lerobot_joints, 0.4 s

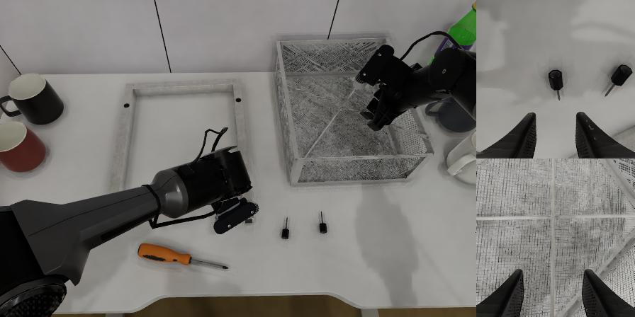R joints -2 103 -83 12 44 -60, 467 -282 133, 49 14 -86, 71 -64 30, 41. L joints -54 111 -81 36 63 80, 333 71 67, 42 26 -87, -52 85 0, 29. Camera 20 4 643, 54 -1 -84, -3 -100 0
{"right_j1.pos": -2.1, "right_j2.pos": 103.2, "right_j3.pos": -83.4, "right_j4.pos": 12.0, "right_j5.pos": 43.7, "right_j6.pos": -59.9, "right_grip.pos": 42, "left_j1.pos": -54.2, "left_j2.pos": 111.3, "left_j3.pos": -80.5, "left_j4.pos": 36.1, "left_j5.pos": 63.4, "left_j6.pos": 80.5, "left_grip.pos": 29}

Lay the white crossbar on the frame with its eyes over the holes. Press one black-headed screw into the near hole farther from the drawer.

{"right_j1.pos": -1.2, "right_j2.pos": 110.2, "right_j3.pos": -84.3, "right_j4.pos": 13.4, "right_j5.pos": 37.6, "right_j6.pos": -60.6, "right_grip.pos": 26, "left_j1.pos": -52.8, "left_j2.pos": 115.1, "left_j3.pos": -76.7, "left_j4.pos": 38.8, "left_j5.pos": 56.9, "left_j6.pos": 76.3, "left_grip.pos": 29}
